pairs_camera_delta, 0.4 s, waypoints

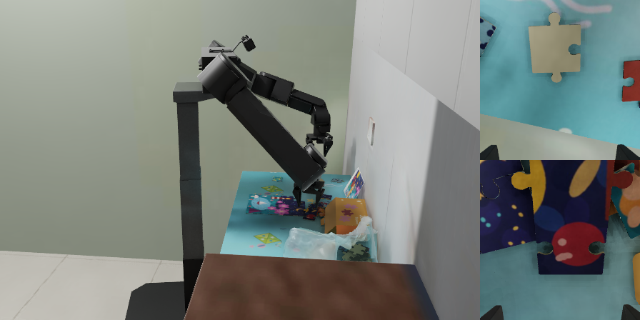R 252 168 1733, -1 94 34, 93 13 -33, 61. L 350 -24 2084, -1 94 34, -98 5 -17, 59. Base. Camera 811, 0 -94 -34

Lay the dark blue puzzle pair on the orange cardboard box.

R: position x=+1 y=-1 z=+0 grip=+1 | L: position x=+2 y=-4 z=+1 rotation rx=+0.0 ry=+0.0 rz=-0.3 grip=+1 | base forward=+0 left=+0 turn_left=+0.0
